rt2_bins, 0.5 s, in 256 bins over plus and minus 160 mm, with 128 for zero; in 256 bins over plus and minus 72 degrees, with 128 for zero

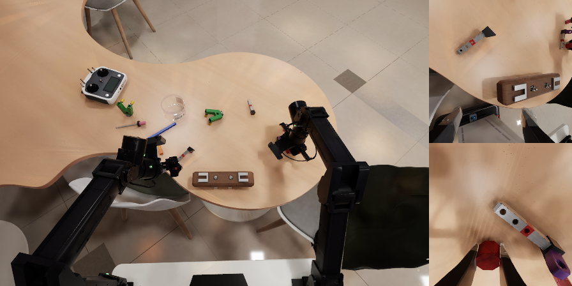R 472 -298 18, 0 0 -100, 92 40 0, 22. L 357 144 132, 32 -49 -81, -10 -87 49, 65. Camera 48 6 877, 48 -1 -88, -3 -100 -1

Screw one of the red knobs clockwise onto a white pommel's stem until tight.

0 109 212 167 128 128 166 220 126 112 107 115 181 171 65
